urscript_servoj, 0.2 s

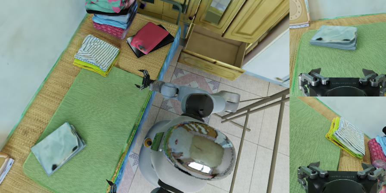R joints -103 62 43 129 -2 -31 4, 388 -388 137, 85 -22 -47, 10 -82 56, 103. L joints 111 -77 -73 -137 -19 34 39, 303 335 180, 79 -20 -58, -26 -97 -2, 103. Camera 144 50 1233, 11 -28 -95, -93 -37 0
servoj([-1.8015, 1.0881, 0.7587, 2.2507, -0.0421, -0.5415, 0.0757]) # right
rq_move(0) # right
servoj([1.9434, -1.3440, -1.2755, -2.3856, -0.3263, 0.5947, 0.6742]) # left
rq_move(0) # left

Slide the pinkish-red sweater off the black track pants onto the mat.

servoj([-1.8117, 1.0440, 0.7712, 2.2228, -0.0994, -0.5830, 0.0907]) # right
